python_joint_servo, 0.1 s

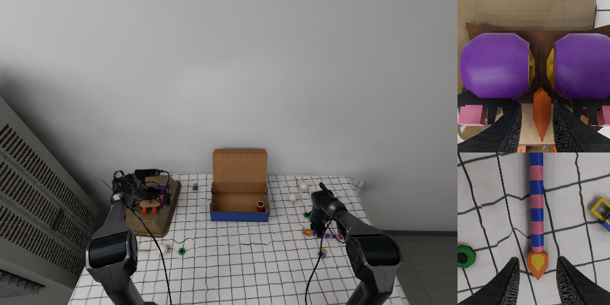R joints 4 105 -66 -12 57 108, 327 -315 69, -2 -17 -99, -99 14 0, 29. L joints 17 104 -79 -11 50 18, 418 396 145, 35 2 -94, 7 -100 1, 25. Camera -67 48 936, 69 1 -73, 1 -100 0
right.servo_j([0.071, 1.831, -1.152, -0.209, 1.002, 1.882])
right.gripper.move(0.029)
left.servo_j([0.303, 1.821, -1.385, -0.189, 0.867, 0.318])
left.gripper.move(0.025)

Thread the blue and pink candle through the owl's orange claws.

right.gripper.move(0.030)
left.servo_j([0.298, 1.835, -1.375, -0.193, 0.854, 0.324])
